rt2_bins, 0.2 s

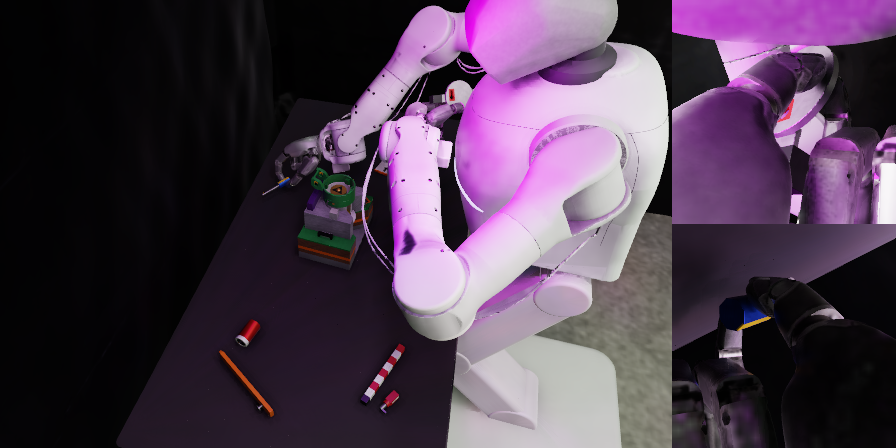R 603 -121 33, 35 39 -85, -74 68 1, 15, tips -45 -82 197, -44 -104 196, -28 -77 98, -6 -78 91, 12 -85 82. L 186 -100 349, -80 -60 -5, 49 -61 -62, 4, tips -41 90 190, -42 101 190, -26 79 99, -6 81 93, 13 87 83. Camera 227 890 994, 16 -67 -72, -97 -22 0

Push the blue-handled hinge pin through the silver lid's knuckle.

0 128 128 128 128 128 128 255 128 128 128 128 128 128 128 128 128 128 128 128 128 128 128 131 122 135 125 91 135 255 128 128 128 128 128 128 128 128 128 128 128 128 128 128 128
